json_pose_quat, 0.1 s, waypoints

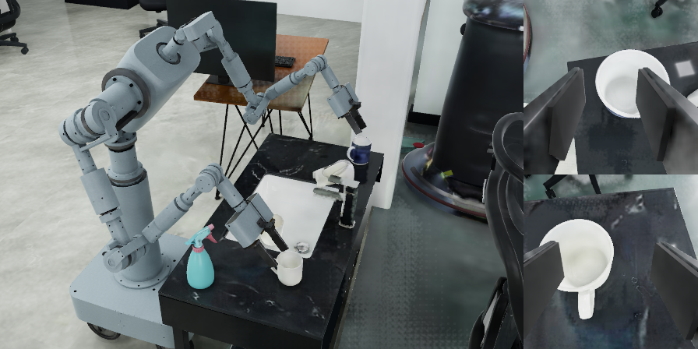R 562 -353 120, 65 -6 -76, -11 -99 -1, 66. L 641 436 138, 61 -11 -79, -18 -98 0, 39. Camera 922 -1472 1206, -28 78 -56, 94 34 0
{"right": {"position": [0.562, -0.353, 0.120], "rotation": [0.014, 0.936, -0.053, 0.347], "gripper": 0.066}, "left": {"position": [0.641, 0.436, 0.138], "rotation": [0.030, 0.941, -0.084, 0.325], "gripper": 0.039}}

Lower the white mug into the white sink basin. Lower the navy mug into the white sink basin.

{"right": {"rotation": [0.013, 0.935, -0.054, 0.349]}, "left": {"position": [0.640, 0.435, 0.139], "rotation": [0.030, 0.941, -0.089, 0.325], "gripper": 0.040}}
